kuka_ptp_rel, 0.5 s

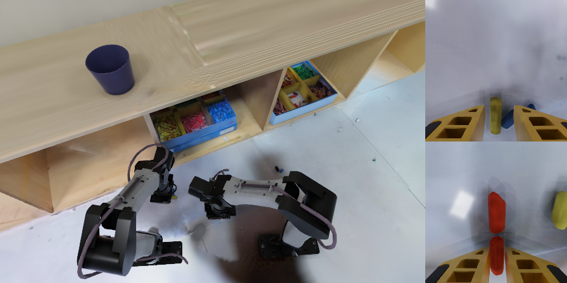R joints 61 94 50 -47 -2 61, 117 -2 18, -4 2 -100, 1 -100 -2, 10. L joints -13 77 38 -48 -2 -96, 198 191 28, 5 3 -100, 99 -12 5, 22. Camera -99 31 913, 50 -3 -86, -6 -100 0

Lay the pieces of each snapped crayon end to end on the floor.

R: PTP_REL {A1 -0.03, A2 0.12, A3 0.26, A4 0.09, A5 0.67, A6 -0.25}
R: GRIP(0.0)
L: PTP_REL {A1 0.15, A2 2.69, A3 -0.13, A4 1.33, A5 0.09, A6 0.43}
L: GRIP(22.9)
